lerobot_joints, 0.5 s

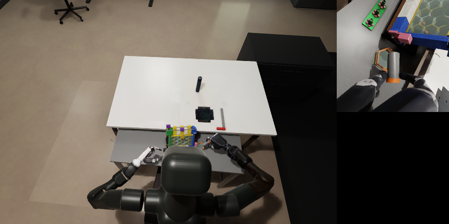R joints -34 -56 59 7 -22 -14 -13, 439 -213 33, 15 57 -81, 71 51 49, 19, tips -10 89 172, -11 129 185, -17 88 124, -37 96 123, -56 103 119. L joints -4 48 -38 -24 -15 -23 13, 280 116 185, -5 -100 3, 89 -3 45, 44, tips -11 89 166, -12 155 169, 6 108 114, 22 106 114, 43 109 112. Camera -90 49 1281, 53 3 -85, 6 -100 1
{"right_j1.pos": -34.5, "right_j2.pos": -56.1, "right_j3.pos": 58.7, "right_j4.pos": 7.1, "right_j5.pos": -22.4, "right_j6.pos": -13.5, "right_j7.pos": -13.4, "right_grip.pos": 18, "right_thumb_x.pos": -10.0, "right_thumb_y.pos": 88.5, "right_thumb_z.pos": 171.8, "right_index_x.pos": -10.6, "right_index_y.pos": 128.6, "right_index_z.pos": 185.2, "right_middle_x.pos": -16.8, "right_middle_y.pos": 88.4, "right_middle_z.pos": 124.4, "right_ring_x.pos": -36.7, "right_ring_y.pos": 96.4, "right_ring_z.pos": 123.3, "right_little_x.pos": -56.1, "right_little_y.pos": 102.9, "right_little_z.pos": 119.4, "left_j1.pos": -4.3, "left_j2.pos": 48.1, "left_j3.pos": -38.2, "left_j4.pos": -23.7, "left_j5.pos": -15.4, "left_j6.pos": -22.7, "left_j7.pos": 13.3, "left_grip.pos": 44, "left_thumb_x.pos": -10.5, "left_thumb_y.pos": 88.7, "left_thumb_z.pos": 166.3, "left_index_x.pos": -12.2, "left_index_y.pos": 155.5, "left_index_z.pos": 169.3, "left_middle_x.pos": 6.1, "left_middle_y.pos": 108.5, "left_middle_z.pos": 113.8, "left_ring_x.pos": 22.4, "left_ring_y.pos": 106.3, "left_ring_z.pos": 113.7, "left_little_x.pos": 42.8, "left_little_y.pos": 108.7, "left_little_z.pos": 112.5}

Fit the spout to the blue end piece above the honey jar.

{"right_j1.pos": -35.1, "right_j2.pos": -49.8, "right_j3.pos": 59.5, "right_j4.pos": 16.7, "right_j5.pos": -10.5, "right_j6.pos": -15.4, "right_j7.pos": -8.4, "right_grip.pos": 0, "right_thumb_x.pos": -10.0, "right_thumb_y.pos": 88.4, "right_thumb_z.pos": 171.9, "right_index_x.pos": -10.6, "right_index_y.pos": 128.7, "right_index_z.pos": 185.3, "right_middle_x.pos": -16.8, "right_middle_y.pos": 88.4, "right_middle_z.pos": 124.3, "right_ring_x.pos": -36.7, "right_ring_y.pos": 96.4, "right_ring_z.pos": 123.3, "right_little_x.pos": -56.1, "right_little_y.pos": 102.9, "right_little_z.pos": 119.4, "left_j1.pos": 6.0, "left_j2.pos": 49.6, "left_j3.pos": -28.5, "left_j4.pos": -28.7, "left_j5.pos": -2.8, "left_j6.pos": -17.2, "left_j7.pos": 20.8, "left_grip.pos": 49, "left_thumb_x.pos": -10.5, "left_thumb_y.pos": 88.9, "left_thumb_z.pos": 166.3, "left_index_x.pos": -12.2, "left_index_y.pos": 155.3, "left_index_z.pos": 169.3, "left_middle_x.pos": 6.1, "left_middle_y.pos": 108.5, "left_middle_z.pos": 113.8, "left_ring_x.pos": 22.4, "left_ring_y.pos": 106.3, "left_ring_z.pos": 113.7, "left_little_x.pos": 42.8, "left_little_y.pos": 108.7, "left_little_z.pos": 112.5}
